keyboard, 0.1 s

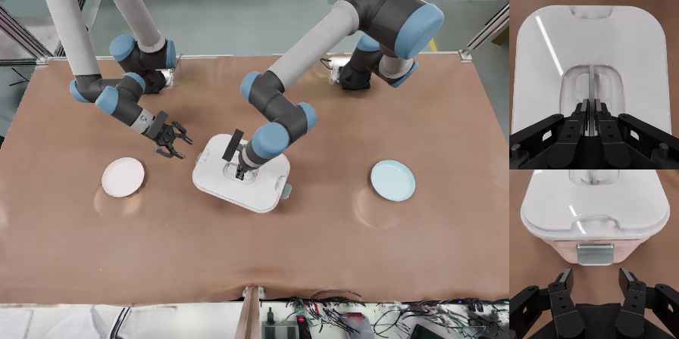R -279 757 356, 62 74 -24, -37 0 -93, 54. L -60 714 267, -32 94 13, 37 0 93, 7. Camera 940, -2 94 34, 100 2 0

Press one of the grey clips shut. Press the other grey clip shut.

L> f3 x7
